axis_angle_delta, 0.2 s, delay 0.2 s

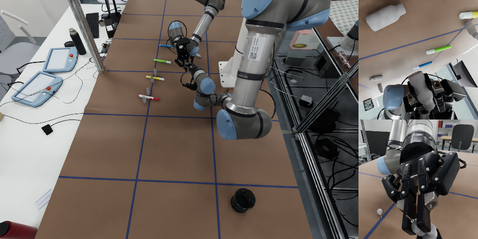R 363 93 116, -29 83 -48, 94 33 0, 20. L 349 84 160, 31 -92 -26, 88 17 43, 15. Camera 383 1114 1006, 2 -57 -82, -100 -3 0

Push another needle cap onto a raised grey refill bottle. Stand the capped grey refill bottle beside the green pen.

right position: 0.0 0.0 0.0; gripper: 0.0
left position: 0.8 0.4 -0.1; rotation: 0.09 -0.94 -0.33 0.8; gripper: 0.0
